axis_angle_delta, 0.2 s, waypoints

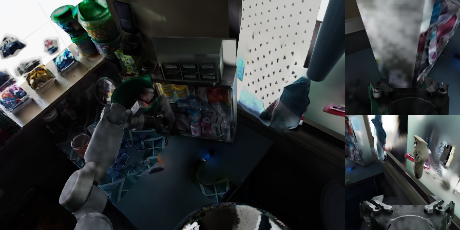R 301 -449 285, 73 34 -59, 42 -91 0, 102. L 664 264 28, 33 -66 -68, -89 -45 0, 82. Camera -5 -3 1038, 57 23 -79, 14 -97 -18

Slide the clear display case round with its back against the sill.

left position: 1.1 -1.5 0.0; rotation: 0.00 -0.02 -1.00 2.9; gripper: 7.9
